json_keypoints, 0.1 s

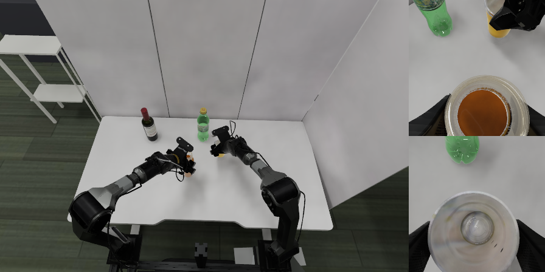R 440 -76 124, 47 25 -85, 47 -88 0, 73. L 330 67 181, 47 -36 -80, -61 -79 0, 53. Camera -112 -16 1055, 55 2 -84, 5 -100 1
{"right": {"points": [383.4, -105.8, 225.9, 417.9, -35.3, 124.0, 461.3, -117.2, 124.2]}, "left": {"points": [273.1, 110.4, 277.5, 307.8, 38.1, 181.1, 352.3, 95.6, 181.4]}}

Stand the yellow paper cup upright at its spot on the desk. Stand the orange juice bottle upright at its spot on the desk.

{"right": {"points": [383.1, -106.2, 227.6, 418.3, -36.0, 126.1, 460.8, -116.5, 126.0]}, "left": {"points": [305.0, 123.1, 288.8, 349.3, 57.3, 193.6, 383.0, 109.5, 193.5]}}
